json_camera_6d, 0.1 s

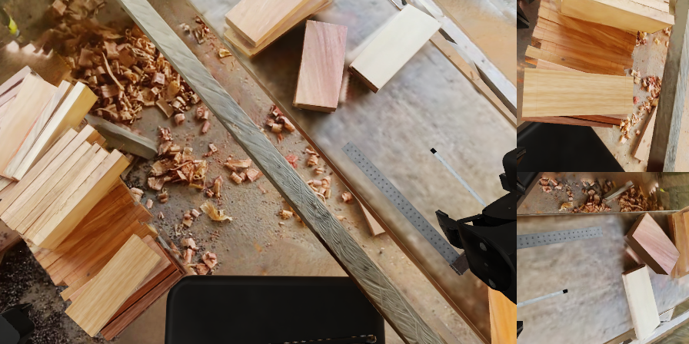R 308 35 723, -28 -32 91, 87 -47 11, 105. L -355 271 854, 31 -22 93, 78 61 -12, 105. Camera 1119, 0 -22 -98
{"right": {"position": [0.308, 0.035, 0.723], "rotation": [-0.396, -0.822, -0.409, 0.874, -0.474, 0.106], "gripper": 0.105}, "left": {"position": [-0.355, 0.271, 0.854], "rotation": [0.540, -0.761, -0.360, 0.783, 0.611, -0.119], "gripper": 0.105}}

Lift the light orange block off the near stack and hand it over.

{"right": {"position": [0.307, 0.035, 0.724], "rotation": [-0.396, -0.823, -0.406, 0.874, -0.474, 0.107], "gripper": 0.105}, "left": {"position": [-0.340, 0.273, 0.888], "rotation": [0.555, -0.757, -0.345, 0.765, 0.627, -0.146], "gripper": 0.105}}
